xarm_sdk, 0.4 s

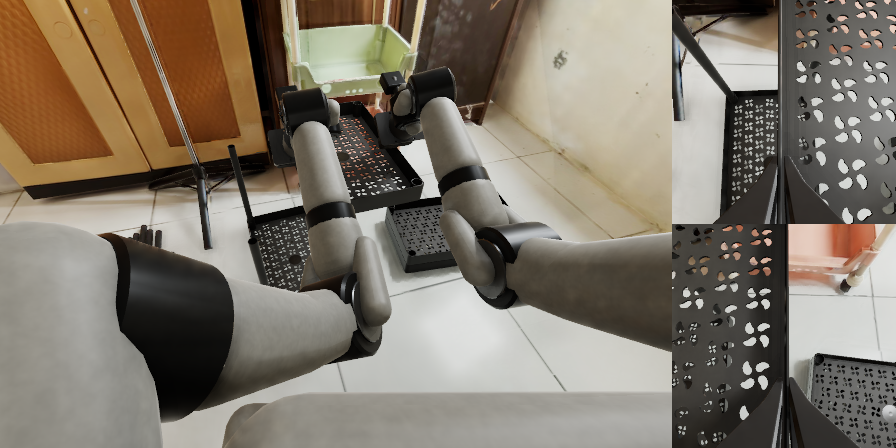R 724 -53 359, 66 20 -73, 29 -96 0, 4. L 661 149 358, 65 20 -73, 29 -96 0, 4. Base. Camera 65 60 759, 70 0 -71, 0 -100 0
right.set_servo_cartesian([724.2, -52.6, 358.6, -180.0, -43.3, 17.0])
right.set_gripper_position(37)
left.set_servo_cartesian([661.5, 149.4, 357.5, -179.7, -43.0, 16.5])
left.set_gripper_position(36)
base.move(0.0, 0.0, 0.0)

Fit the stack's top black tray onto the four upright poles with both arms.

right.set_servo_cartesian([724.1, -52.4, 357.8, -179.9, -43.3, 17.1])
right.set_gripper_position(0)
left.set_servo_cartesian([661.5, 149.4, 356.9, -179.8, -43.0, 16.6])
left.set_gripper_position(0)
base.move(-8.5, 3.8, 1.5)
